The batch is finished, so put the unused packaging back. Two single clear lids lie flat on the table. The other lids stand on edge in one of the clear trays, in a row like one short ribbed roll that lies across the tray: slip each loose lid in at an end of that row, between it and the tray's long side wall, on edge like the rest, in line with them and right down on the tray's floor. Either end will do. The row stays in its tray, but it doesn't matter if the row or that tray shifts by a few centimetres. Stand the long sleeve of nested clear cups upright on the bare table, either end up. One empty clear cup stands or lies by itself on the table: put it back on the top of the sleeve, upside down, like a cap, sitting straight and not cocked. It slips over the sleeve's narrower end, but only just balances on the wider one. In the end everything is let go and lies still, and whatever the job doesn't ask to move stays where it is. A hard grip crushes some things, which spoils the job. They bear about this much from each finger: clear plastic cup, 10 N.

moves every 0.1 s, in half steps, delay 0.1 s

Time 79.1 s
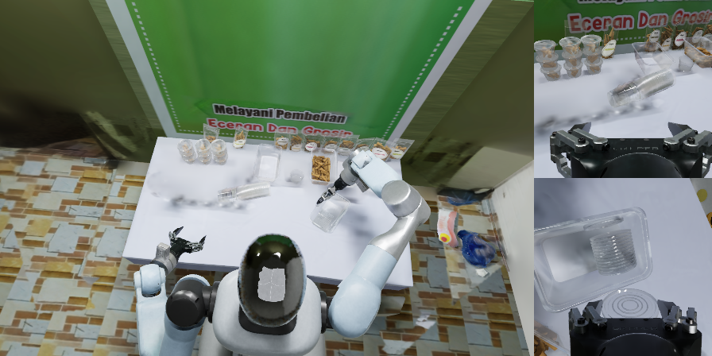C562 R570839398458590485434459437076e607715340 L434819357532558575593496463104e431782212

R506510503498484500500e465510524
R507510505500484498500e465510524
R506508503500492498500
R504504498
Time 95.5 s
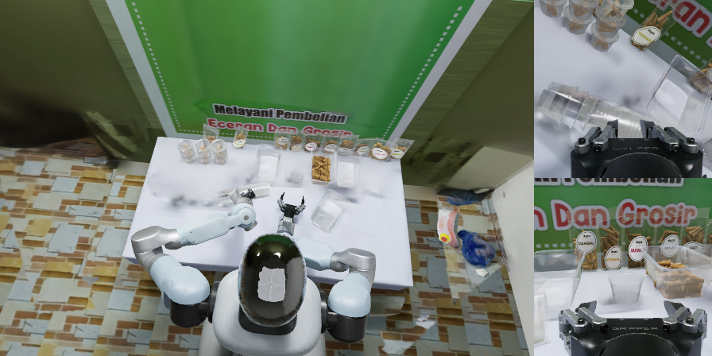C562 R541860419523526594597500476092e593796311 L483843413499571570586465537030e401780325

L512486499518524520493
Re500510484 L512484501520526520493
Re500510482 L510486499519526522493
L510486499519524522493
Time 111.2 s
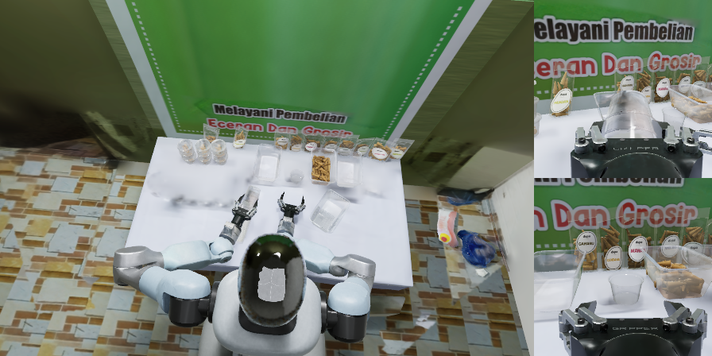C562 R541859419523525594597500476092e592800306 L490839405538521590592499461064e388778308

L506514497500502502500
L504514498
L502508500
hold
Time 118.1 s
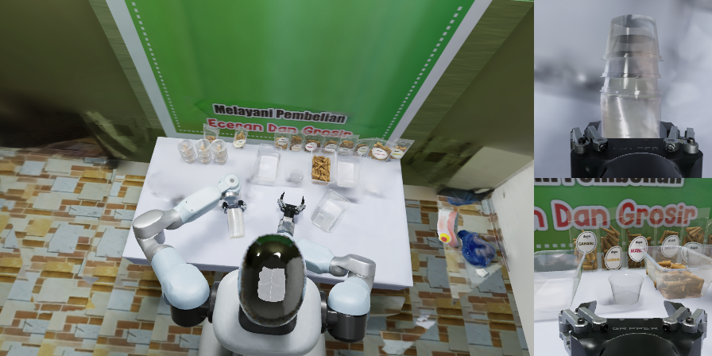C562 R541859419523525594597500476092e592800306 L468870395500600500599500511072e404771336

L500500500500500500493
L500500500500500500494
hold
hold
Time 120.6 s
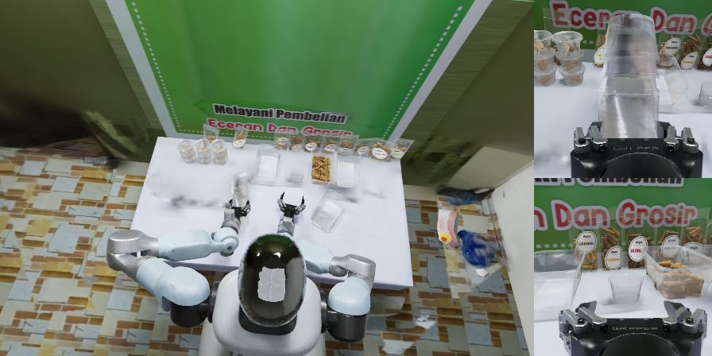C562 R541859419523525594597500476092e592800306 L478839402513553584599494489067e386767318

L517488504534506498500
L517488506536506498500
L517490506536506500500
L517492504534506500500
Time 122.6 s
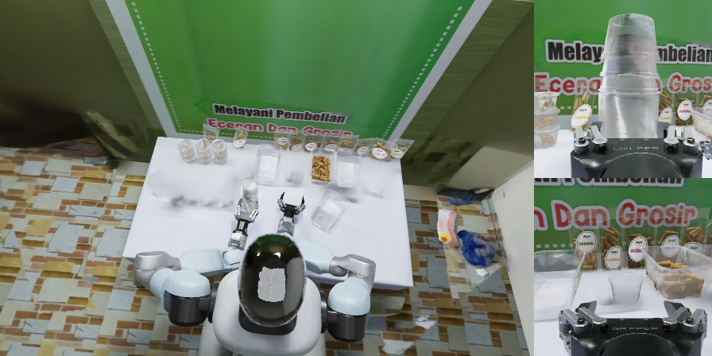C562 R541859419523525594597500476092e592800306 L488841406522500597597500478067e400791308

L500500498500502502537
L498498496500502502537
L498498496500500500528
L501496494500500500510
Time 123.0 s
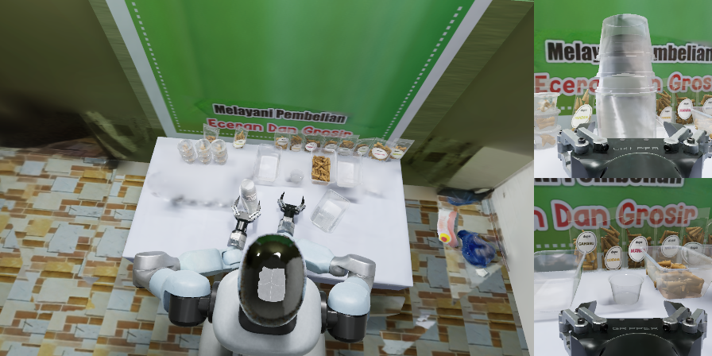C562 R541859419523525594597500476092e592800306 L488841406523500597597501477098e400791308

L501492490e493506477
L500488486e491506471
L493478471
L491466457
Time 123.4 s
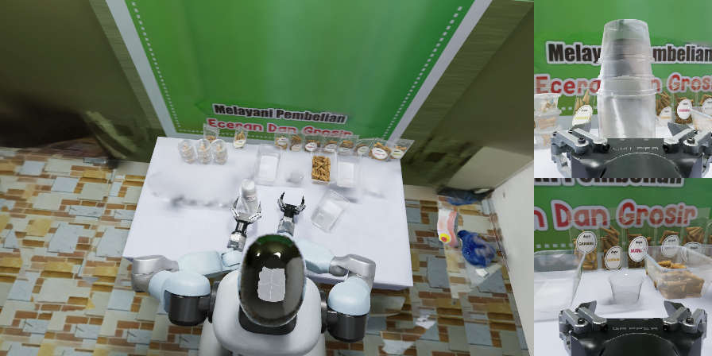C562 R541859419523525594597500476092e592800306 L487839403523500597597501477103e398791304

L489452439
L487444425e458476446
L488440417e457474441
L484440417
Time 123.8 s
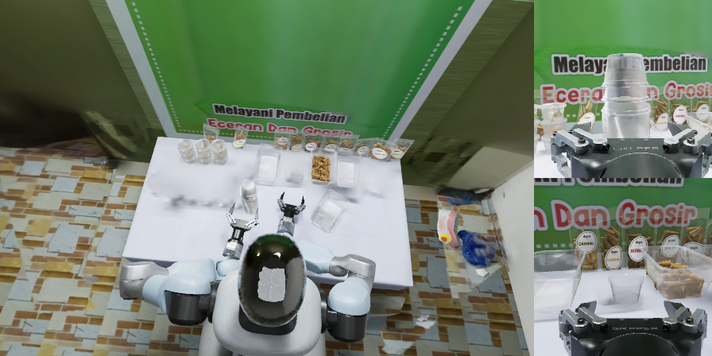C562 R541859419523525594597500476092e592800306 L484830391523500597597502477103e392787297

L492460451
L500484482
L502496498
hold
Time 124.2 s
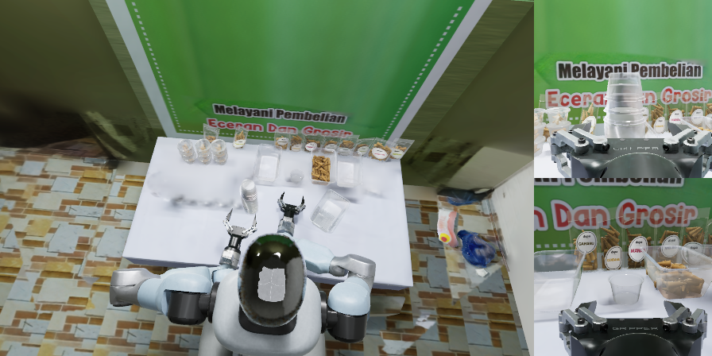C562 R541859419523525594597500476092e592800306 L483824383523500597597501477103e387784292

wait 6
R505508528
R510518553
R520520570500502498495
R524522572500502498495
R524522568500500500493e466504518
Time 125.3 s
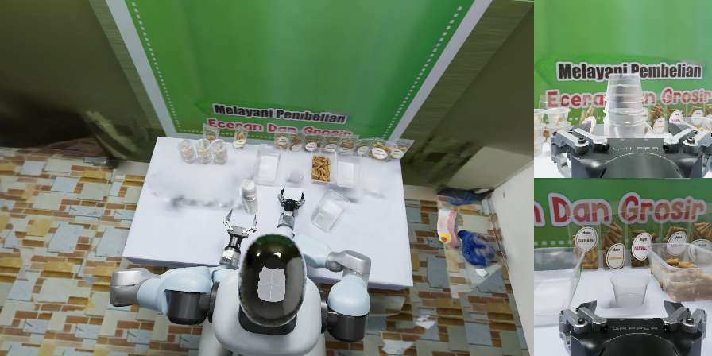C562 R542863429522526594597500477090e588800310 L483824383523500597597501477103e387784292

R522516548500502498493e473504509
R520514538500504498493
R510514535500500500493
R514510537
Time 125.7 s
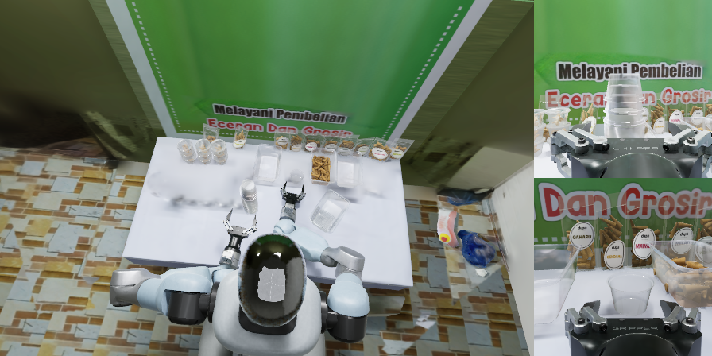C562 R544867438522526594597500478082e582800313 L483824383523500597597501477103e387784292

R518508530
R511506523
R506504519
R508504515
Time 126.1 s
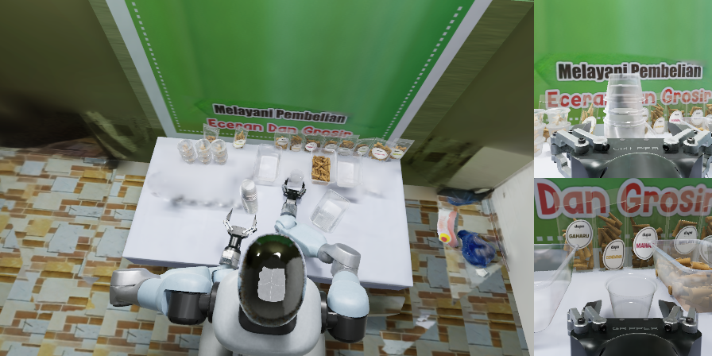C562 R546869444522526594597500478079e578799315 L483824383523500597597501477103e387784292

R508504515
R508504515
R506502515
R506502513
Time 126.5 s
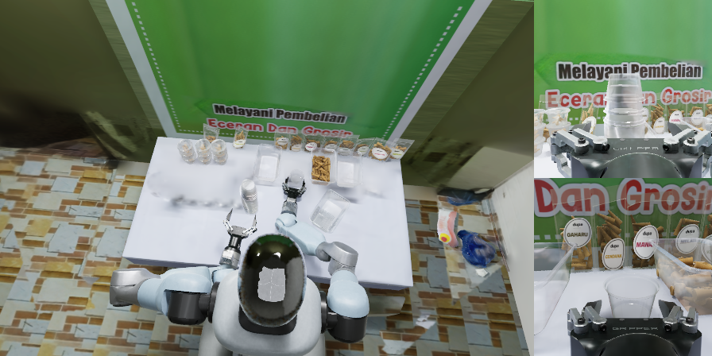C562 R546870446522526594597500478079e576799317 L483824383523500597597501477103e387784292

R505500507
R504500504
hold
hold
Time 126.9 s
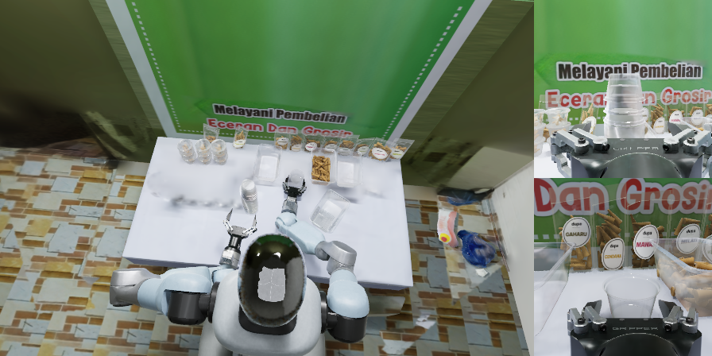C562 R547870447522526594597500477079e575799317 L483824383523500597597501477103e387784292

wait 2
R502496502
R502494504
R502496504500500500495
R506498501500500498495
R506502499500500498495
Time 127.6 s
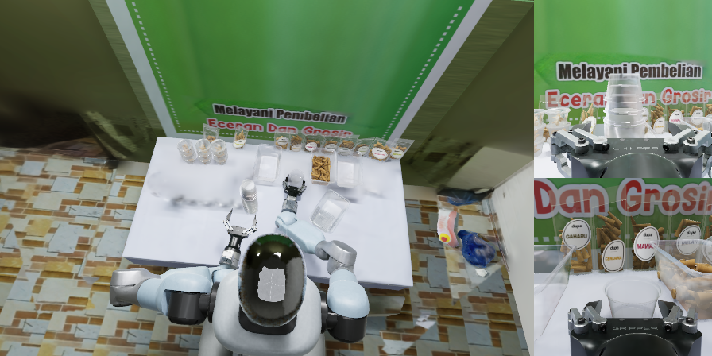C562 R546869448522526594597500477076e575799318 L483824383523500597597501477103e387784292

R504502500500500500495
R504500500500500500495
R502500500500500500495
R504500500500500500495
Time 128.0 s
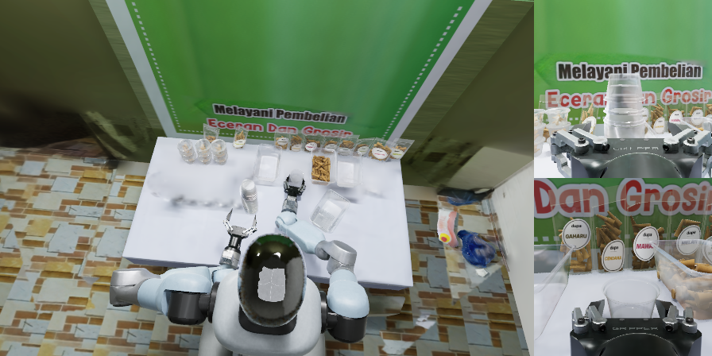C562 R547869448522526594597500477070e575799318 L483824383523500597597501477103e387784292

R502500500500500500495
hold
hold
hold
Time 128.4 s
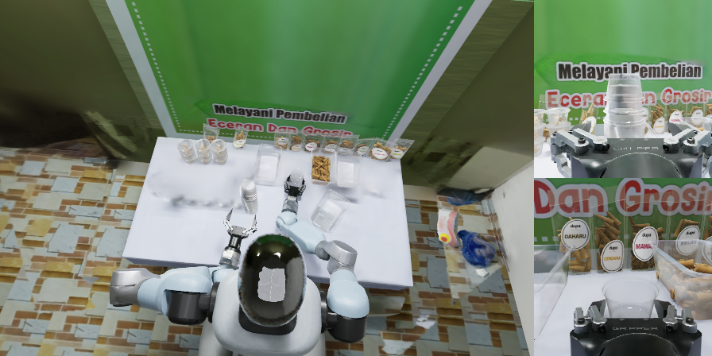C562 R547869448522526594597500477068e576799318 L483824383523500597597501477103e387784292

R500488496
R499474492
R494450485
R488432481
R481408474504498498500
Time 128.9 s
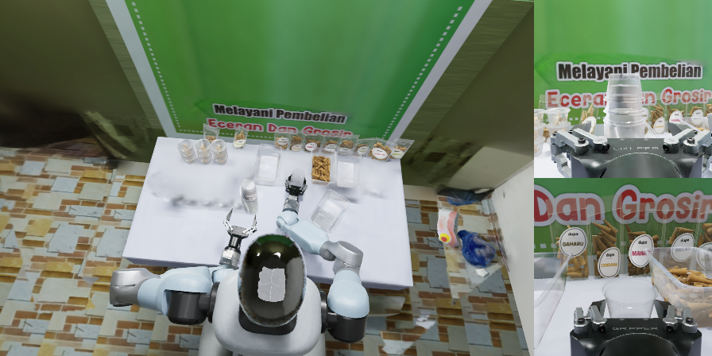C562 R548863446523526594597499476067e582797317 L483824383523500597597501477103e387784292

R478388470506498495500
R477396472513498486500
R477410474519496476500e511502489
R483440474521498469500e496510486
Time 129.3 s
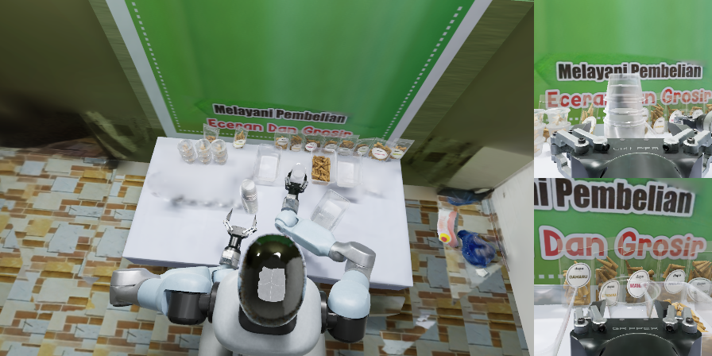C562 R546842441525517595597492476067e591795315 L483824383523500597597501477103e387784292

R493456475521500469500
R491460477520500467500
R489458475520500467500
R489458475521500469500e490516483
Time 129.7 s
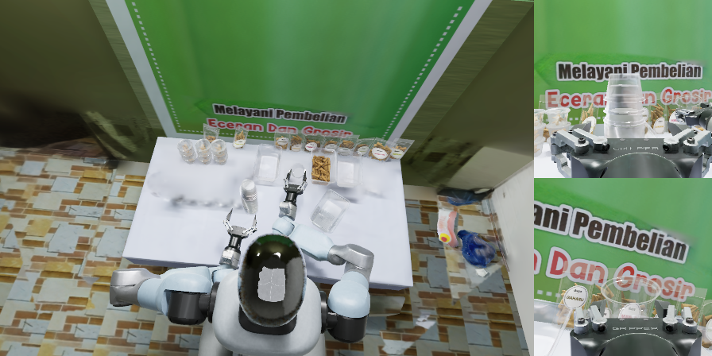C562 R545831436526496596593474474067e590796314 L483824383523500597597501477103e387784292

R489458475521500469500e491520475
R496486482510502483500
R499500494
hold
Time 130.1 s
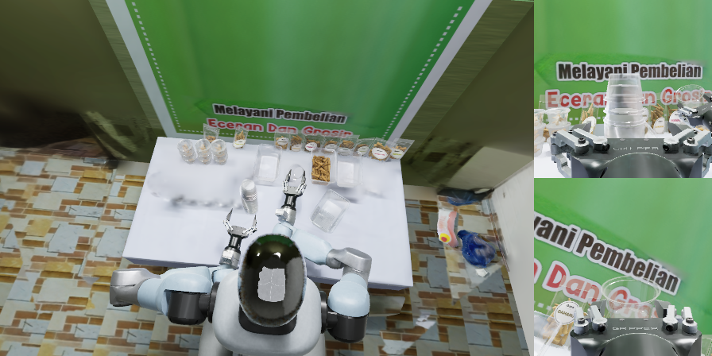C562 R543825432524482595588462470067e589798311 L483824383523500597597501477103e387784292

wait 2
R494480487509500487500
R489464475517500474500
R486466469520498467500e495514476
R490466469520500467500e496520468
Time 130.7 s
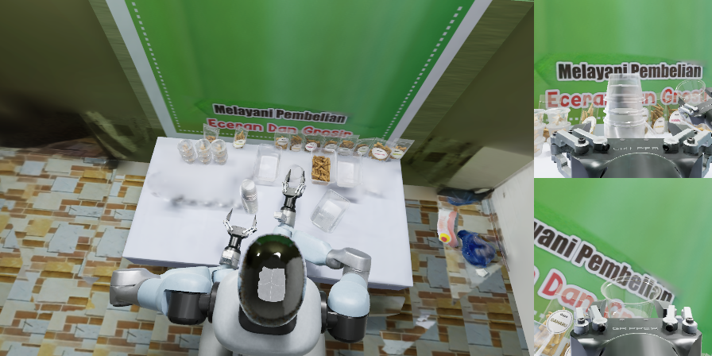C562 R541819429521470593583454467067e588799311 L483824383523500597597501477103e387784292

R498476464519502470500
R490472463521502469500
R488472463520500467500e499512476
R486472465520500467500e502516468
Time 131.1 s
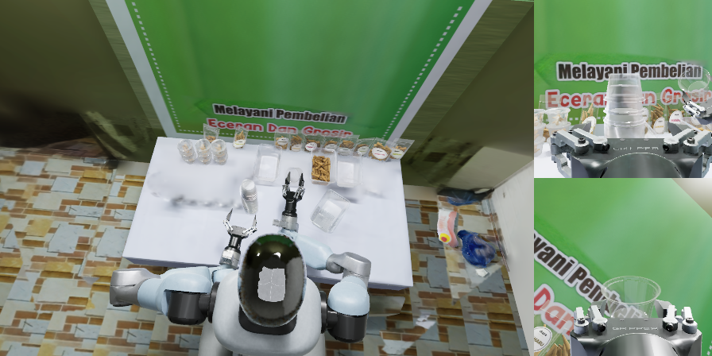C562 R538811421512452587571443459067e588801307 L483824383523500597597501477103e387784292

R496478466519504470500
R492474467521502469500
R484470468520500467500e512504481
R480468468520500467500e509508475
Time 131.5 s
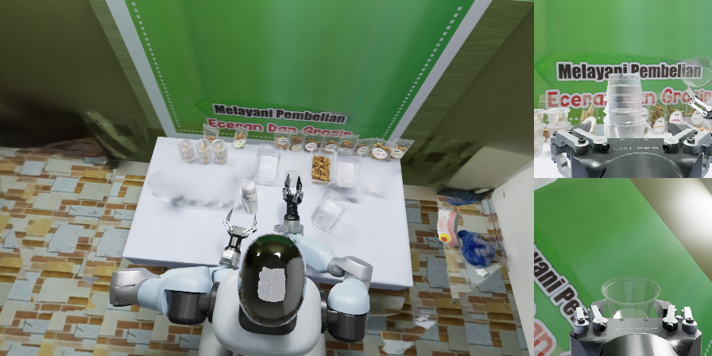C562 R534804414499437578556435449067e590802304 L483824383523500597597501477103e387784292

R489472471519502470500
R485470472520502467500
R479468472522500467500e515498488
R471466473523498469500e512502484
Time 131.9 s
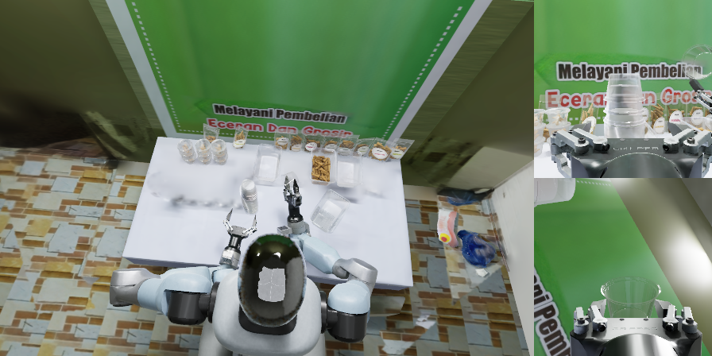C562 R530797407483428567540432438067e593801302 L483824383523500597597501477103e387784292

R479470478519504472500
R475468479520502467500
R469466479520500467500
R466466482521500469500e522490497
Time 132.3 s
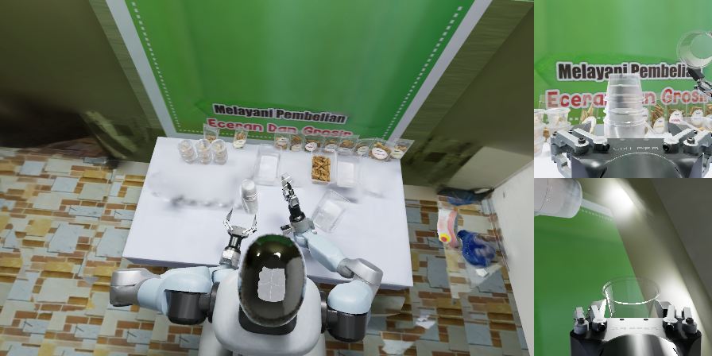C562 R524791402466424556524436427067e597800301 L483824383523500597597501477103e387784292

R462466484521498469500e516492496
R467466492521500469500
R465470496523502469500
R458470499523500469500
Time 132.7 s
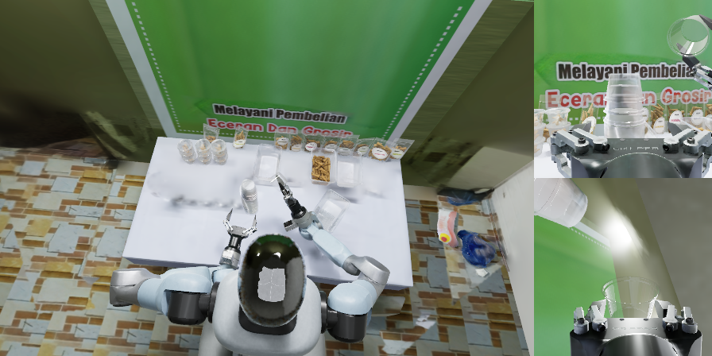C562 R516785399448427544510444418067e601796303 L483824383523500597597501477103e387784292

R452478503520498467500
R455482509522500467500e504484522
R453490513523500469500e494492521
R456494517521500471500
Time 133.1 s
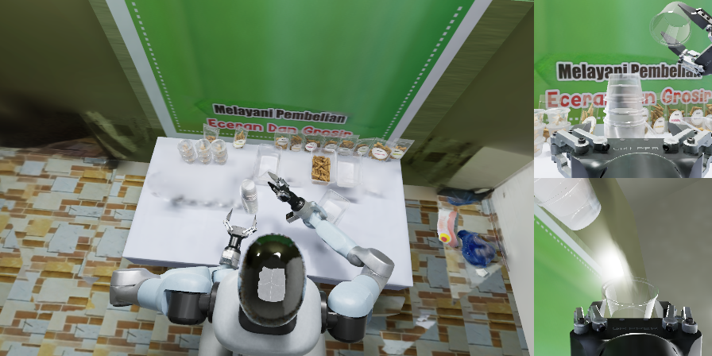C562 R505781400431435532499457410067e604791308 L483824383523500597597501477103e387784292

R455506515521500469500
R455514511522502467500
R455526509520500467500e492490521
R457528507521500469500e490494519
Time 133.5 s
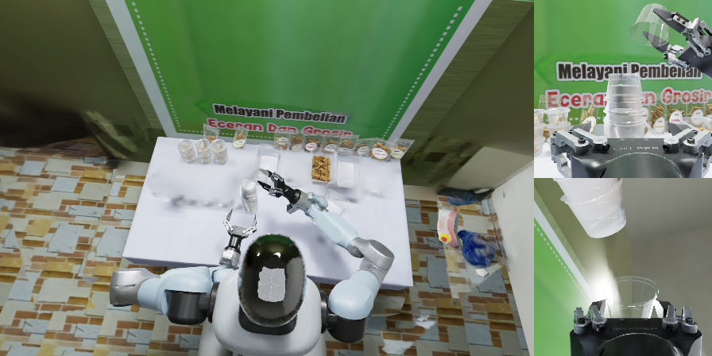C562 R495783402418448523490473404067e603787315 L483824383523500597597501477103e387784292

R479514512512502484500
R481514506510500485500
R474522505512500479500
R474518505514500480500e494500505
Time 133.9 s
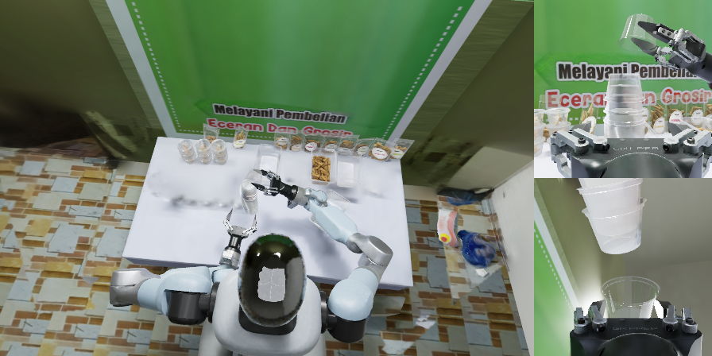C562 R490788403411459518487485402067e602786317 L483824383523500597597501477103e387784292

R488508501509500489500e491512495
R491506505503502494500
R488512503505500491500
R488508501507500491500
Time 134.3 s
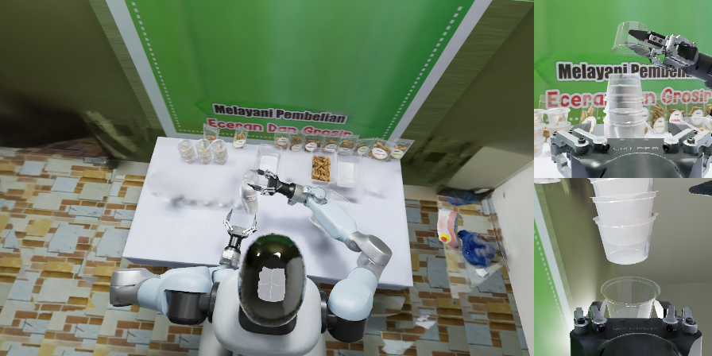C562 R486790403407467516486493401067e601786318 L483824383523500597597501477103e387784292

R488508503507500491500
R488510499505500491500e494508497
R488508501505500491500e491512495
R490504503503500494500
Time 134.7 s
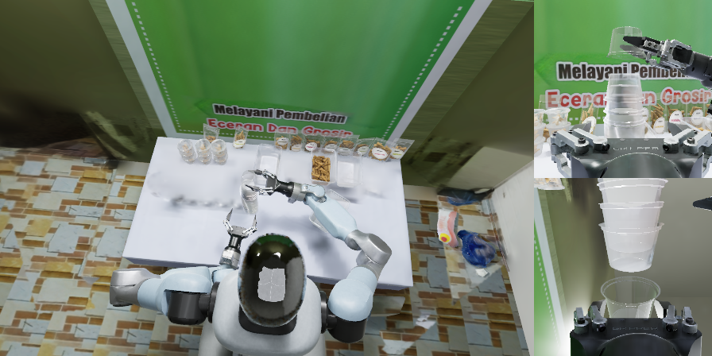C562 R484792404405472514486499401067e600786319 L483824383523500597597501477103e387784292

R494502503
hold
hold
hold
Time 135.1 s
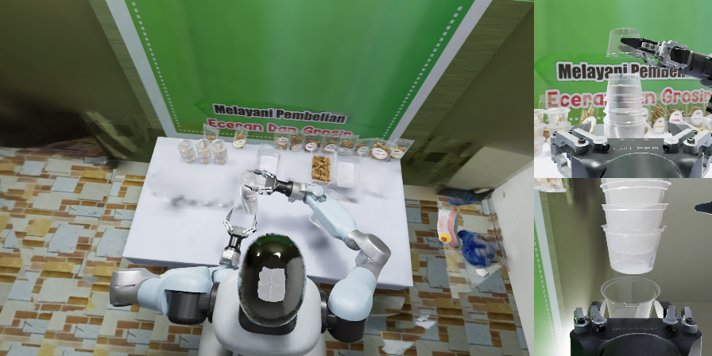C562 R483793404404474514486500401067e600786319 L483824383523500597597501477103e387784292

hold
R498512498
R498526498
R498542496500502500500
R500550496e474528487
R500546496e470528487
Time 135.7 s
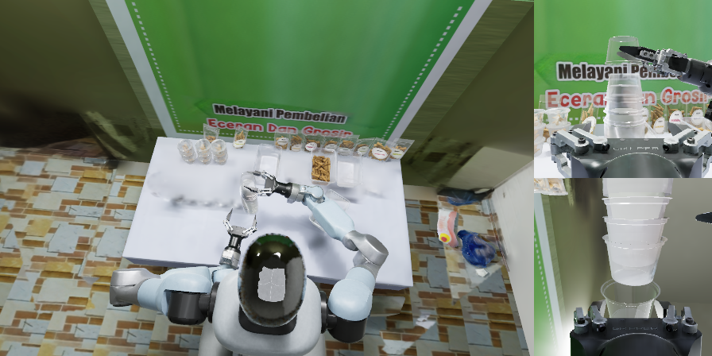C562 R483798404404474514485501401067e598788319 L483824383523500597597501477103e387784292

R504524504
R505518506
R502518502
R500520500
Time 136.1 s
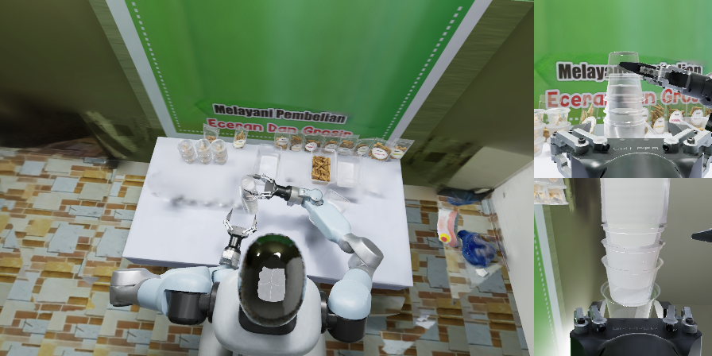C562 R483803404404474515485500401067e594792317 L483824383523500597597501477103e387784292

R502518500e479518490
R502518500e479520488
R504514502
R504516502
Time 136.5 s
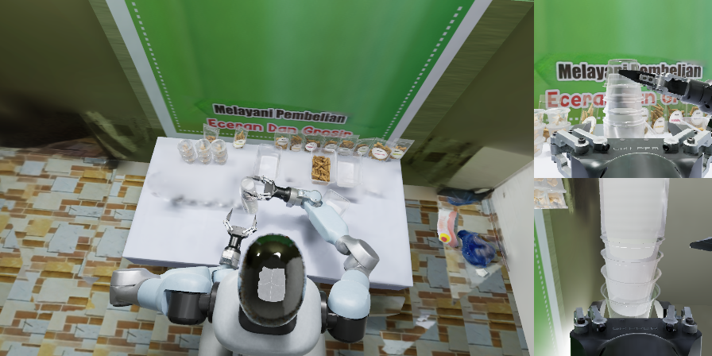C562 R482806403404474514485500401067e591794316 L483824383523500597597501477103e387784292

R502514502
R502510500
R504508500e491508495
R504506500e493508495
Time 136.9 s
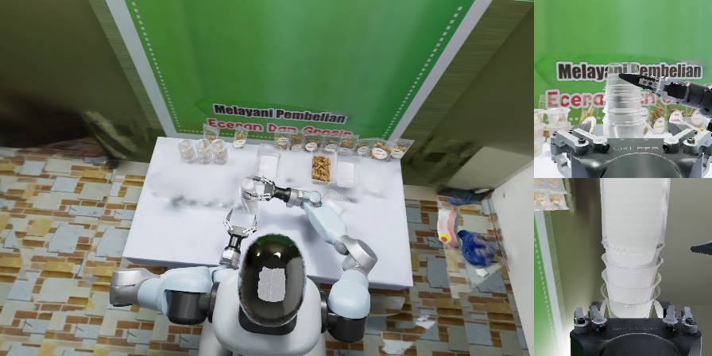C562 R482807404405474514485501401067e590795316 L483824383523500597597501477103e387784292

R502506500
R502506498
R502506498
R502504498
hold
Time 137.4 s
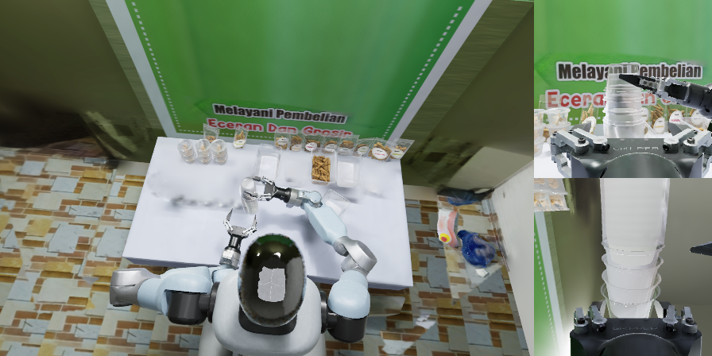C562 R483808404405474515485500401067e589795316 L483824383523500597597501477103e387784292

hold
R502502500500500500530
R504500500500500500530
R506496501500500500523
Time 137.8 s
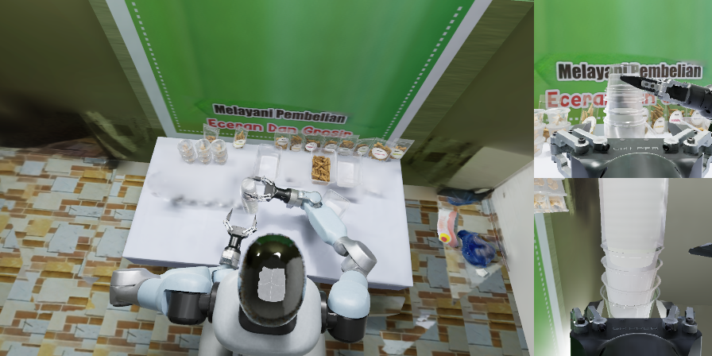C562 R483808403404474515485500401082e589795315 L483824383523500597597501477103e387784292

R506492501502500500507
R510486501
R516480500e505506487
R534468498e518504480
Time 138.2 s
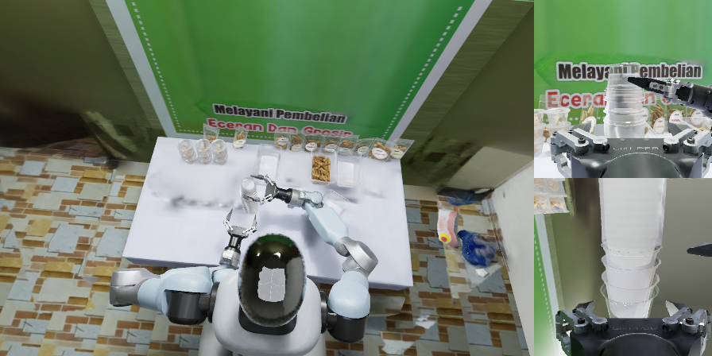C562 R484808403404475514485500401097e591795314 L483824383523500597597501477103e387784292

R546458495
R564448493
R571438490
R575436489
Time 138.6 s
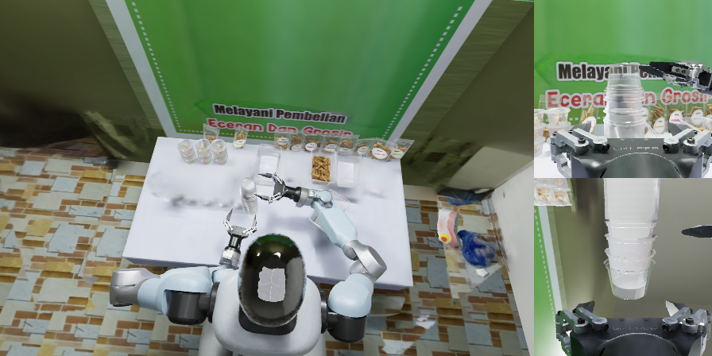C562 R495801402404475515485500401097e598794310 L483824383523500597597501477103e387784292

R575436487
R541458491
R512480497
R494492497
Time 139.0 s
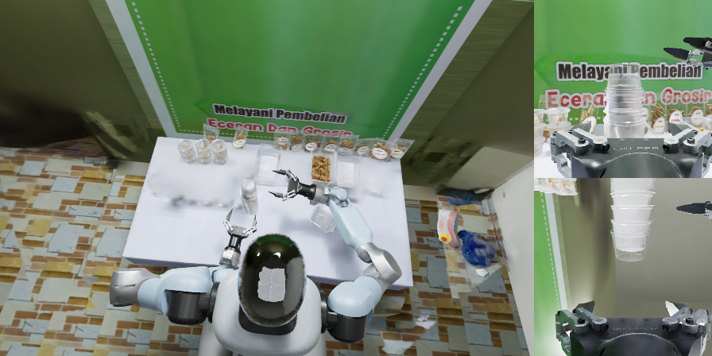C562 R507792400404475515484501401097e607790306 L483824383523500597597501477103e387784292

R496494498
R496494500
R498496500
hold
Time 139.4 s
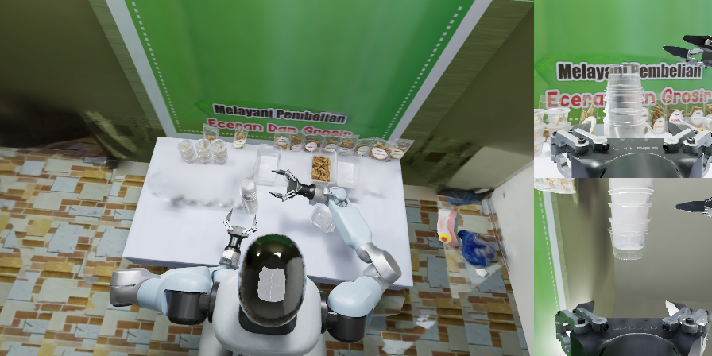C562 R506792400404475514485501401097e607791306 L483824383523500597597501477103e387784292

hold
hold
hold
hold
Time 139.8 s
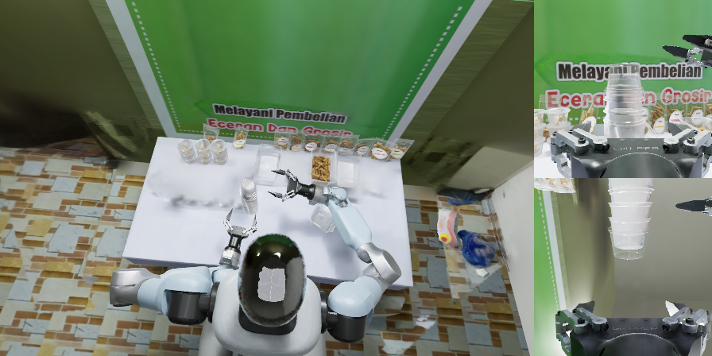C562 R506791400404474514485501401097e607791306 L483824383523500597597501477103e387784292

hold
hold
hold
hold
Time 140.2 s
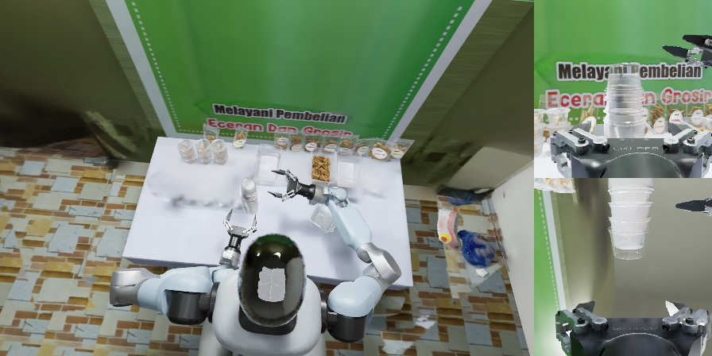C562 R506792400404474514485501401097e607791306 L483824383523500597597501477103e387784292

hold
hold
hold
hold
